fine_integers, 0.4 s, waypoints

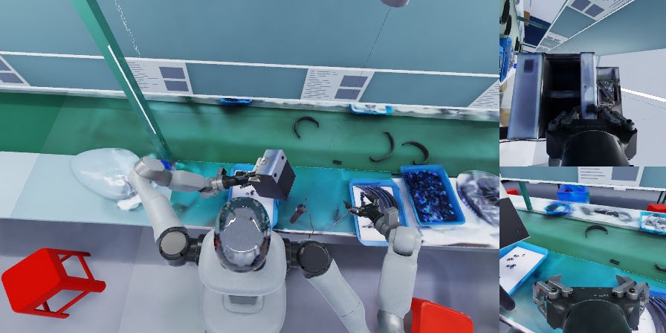R 296 -472 283, 76 30 -58, 35 -93 -2, 102. L 370 -56 303, 4 -89 45, 21 45 87, 26. Camera -150 -18 1402, 46 1 -89, 5 -100 1
29582,-47165,28306,-26009,-4662,-13385,10180,36986,-5594,30328,10924,1520,-1629,2634

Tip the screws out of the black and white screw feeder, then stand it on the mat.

29582,-47165,28306,-26009,-4662,-13385,10180,37568,-1318,29228,13681,321,-1224,0
